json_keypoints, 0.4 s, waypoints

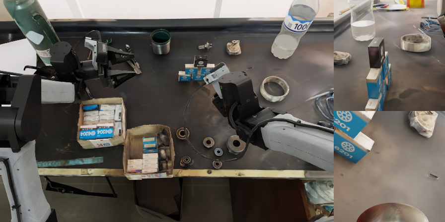R 410 -162 121, 85 -7 -53, 29 -78 56, 37. L 471 135 150, 17 -99 0, -99 -17 -2, 66. Camera -3 0 708, 49 3 -87, 2 -100 -3
{"right": {"points": [308.4, -154.4, 183.7, 402.0, -140.2, 104.6, 418.3, -184.7, 136.5]}, "left": {"points": [451.0, 253.6, 149.8, 428.9, 128.0, 149.0, 513.7, 142.5, 150.8]}}

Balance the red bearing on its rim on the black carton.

{"right": {"points": [304.6, -100.3, 168.8, 417.9, -75.1, 128.6, 420.9, -126.7, 139.1]}, "left": {"points": [450.9, 253.5, 149.7, 428.8, 127.9, 148.9, 513.8, 142.6, 150.8]}}
